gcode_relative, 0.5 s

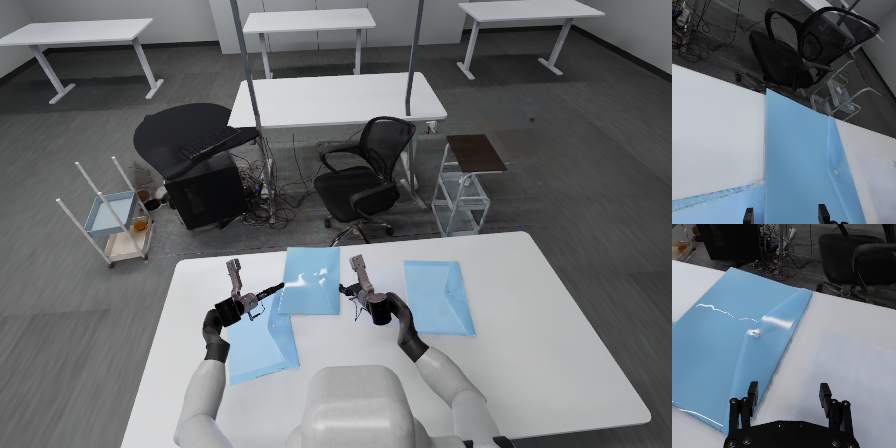R 619 -61 118, 78 24 -57, 29 -96 -1, 66. L 655 233 79, 69 -45 -56, -8 -82 56, 70. Camera -85 33 1161, 70 -4 -71, -8 -100 -2

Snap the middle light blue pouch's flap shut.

T1 G91 G1 X0.2 Y-0.3 Z0.1 A0.0 B0.0 C0.0 S67.1
T2 G91 G1 X-33.4 Y22.7 Z37.2 A0.1 B0.0 C0.0 S70.2
